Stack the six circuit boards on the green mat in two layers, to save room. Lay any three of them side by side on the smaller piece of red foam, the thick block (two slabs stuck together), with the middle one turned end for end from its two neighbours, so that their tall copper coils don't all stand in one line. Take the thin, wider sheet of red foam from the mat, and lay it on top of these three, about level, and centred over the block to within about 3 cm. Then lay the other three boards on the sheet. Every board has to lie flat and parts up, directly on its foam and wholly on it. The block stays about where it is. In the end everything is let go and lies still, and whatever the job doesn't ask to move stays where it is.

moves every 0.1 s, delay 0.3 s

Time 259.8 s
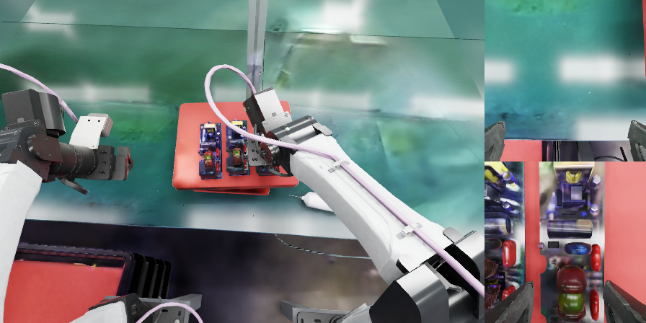C564 R514637323497590543600501504049 L423627310502592540600500495089

R501465496497500499500
R505460493496500498500
R510464488495500497500
R523478480493501497500
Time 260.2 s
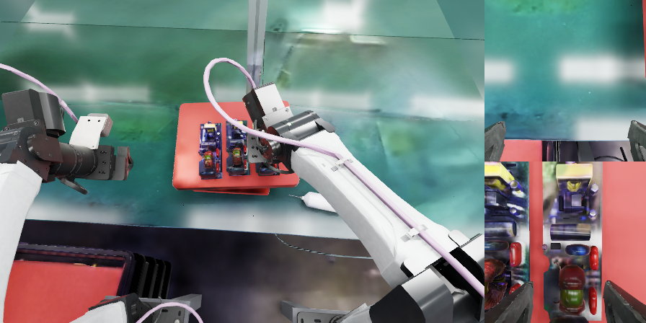C564 R514630324496589545600502504049 L423627310502592540600500495089

R534488474492502496500
R543497471492503497540
R547505471492504498540
R545513471492503498522
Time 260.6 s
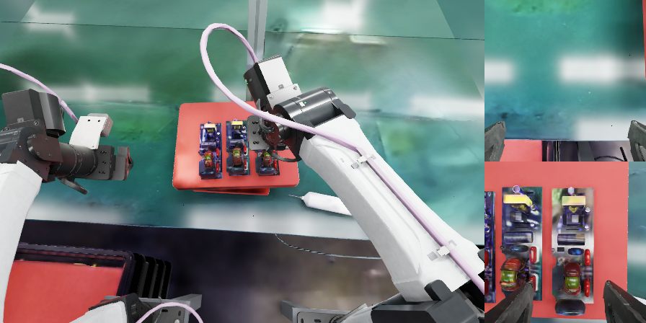C564 R516618323496589546600502504049 L423627310502592540600500495089

R541516473493502499500
R537515475494501500500
R533512479495501500500
R523509484496500501500
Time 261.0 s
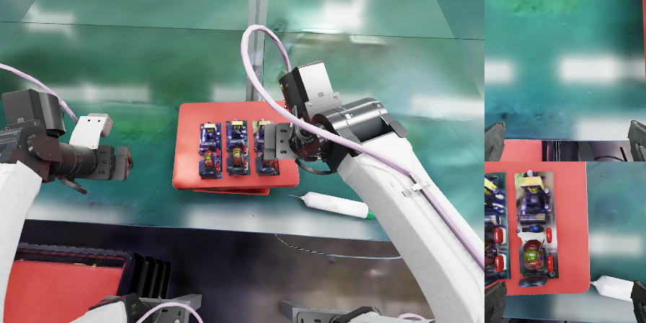C564 R530618315501590544600500499088 L423627310502592540600500495089

R518510487496500501500
R515511488496500501500
R514511489496500501500
R512510490496500502500
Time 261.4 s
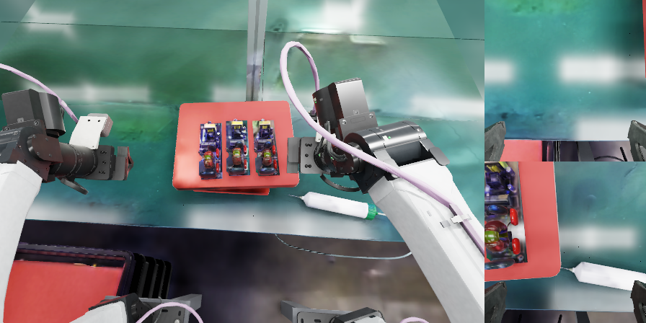C564 R540619309502590544600499496088 L423627310502592540600500495089

R508508492496499502500
R507509492495499502500
R506509492495499502500
R507510491495500502500
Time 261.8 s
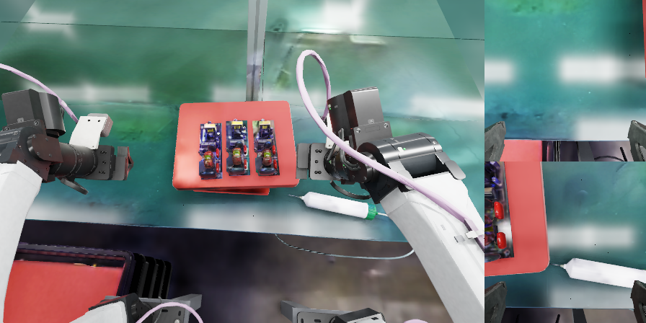C564 R544620307503590544600499495089 L423627310502592540600500495089

R508509491496500501500
R507508491496500501500
R505508493496500502500
R503508494496500502500
